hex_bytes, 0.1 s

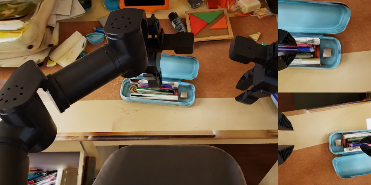R 230 755 478, -32 94 15, 21 -9 97, 29. L 9 815 557, 17 99 -3, -14 -1 -99, 11. Camera 860, -4 84 54, 100 5 0

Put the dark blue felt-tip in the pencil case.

800800800800800800B11803800810800800800EF4
